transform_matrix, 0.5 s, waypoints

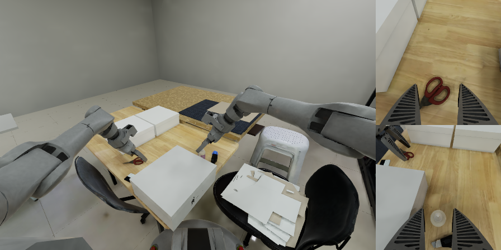R 427 -33 110, 26 46 -85, 87 -49 0, 66. L 435 329 33, 37 -20 -91, -47 -89 0, 95. Base. Camera -233 26 628, 87 2 -50, 1 -100 -2
right matrix: 0.415 0.872 0.260 0.427 0.738 -0.490 0.464 -0.033 0.532 -0.001 -0.847 0.110; gripper: 0.066
left matrix: 0.802 -0.465 0.373 0.435 -0.422 -0.885 -0.197 0.329 0.422 0.000 -0.907 0.033; gripper: 0.095
base: 0.000 0.000 0.000

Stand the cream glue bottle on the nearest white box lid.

right matrix: 0.415 0.872 0.259 0.427 0.739 -0.489 0.463 -0.032 0.531 -0.001 -0.847 0.062; gripper: 0.067
left matrix: 0.801 -0.468 0.374 0.434 -0.425 -0.884 -0.196 0.328 0.422 -0.002 -0.906 0.016
base: 0.000 0.000 0.001
